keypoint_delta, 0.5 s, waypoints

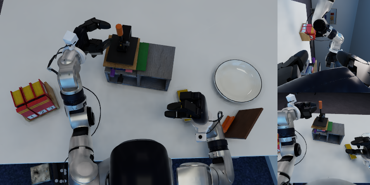R 92 664 196, -100 1 6, -1 -100 0, 54, tips -15 50 131, -17 114 128, -49 43 59. L -91 586 415, 98 -11 19, -19 2 98, 40, tips 9 57 127, 10 106 135, 46 40 57. Camera 849, 0 93 36, 100 0 0

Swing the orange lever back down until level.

R500501500499503500500492500t500501500i500499500 L526492505499502504501503493t500501500i500499500
